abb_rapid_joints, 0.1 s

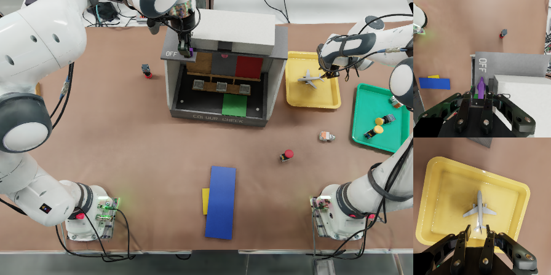R joints 9 23 -12 -122 15 152 -115, 611 -551 80, 13 3 -99, 97 19 13, 40. L joints -35 15 -10 -83 3 100 -131, 482 89 387, 0 -1 -100, 100 -8 0, 28. Camera -88 16 1042, 35 1 -94, 0 -100 -1
T_ROB_R: MoveAbsJ [8.9,23.1,-11.6,-121.8,15.3,151.7,-115.3], vmax, fine, tool0;
T_ROB_R: g_MoveTo 39.8;
T_ROB_L: MoveAbsJ [-35.2,15.3,-9.8,-82.9,3.1,100.0,-130.8], vmax, fine, tool0;
T_ROB_L: g_MoveTo 27.7;

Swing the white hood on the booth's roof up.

T_ROB_R: MoveAbsJ [9.8,20.8,-12.7,-123.4,14.3,150.3,-112.7], vmax, fine, tool0;
T_ROB_R: g_MoveTo 40.2;
T_ROB_L: MoveAbsJ [-35.2,15.4,-9.9,-82.7,3.1,99.8,-130.3], vmax, fine, tool0;
T_ROB_L: g_MoveTo 27.5;
